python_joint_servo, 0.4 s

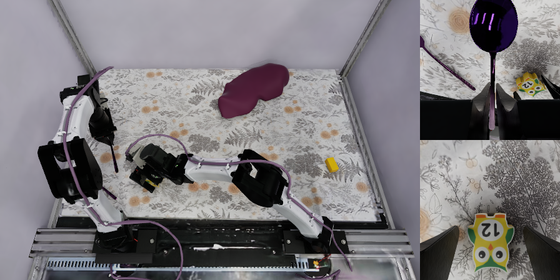R joints 67 138 102 -6 0 0, 231 259 31, 28 69 -66, 92 -38 0, 75. L joints 12 100 84 -65 -1 -8, 313 380 137, 15 6 -99, 35 -94 0, 5. Camera -175 25 969, 51 1 -86, 0 -100 -1
right.servo_j([1.175, 2.410, 1.788, -0.108, -0.001, -0.003])
right.gripper.move(0.075)
left.servo_j([0.217, 1.743, 1.462, -1.135, -0.023, -0.134])
left.gripper.move(0.005)

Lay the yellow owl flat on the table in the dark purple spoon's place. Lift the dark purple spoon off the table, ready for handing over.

right.servo_j([1.162, 2.243, 1.711, -0.202, 0.018, 0.018])
left.gripper.move(0.000)
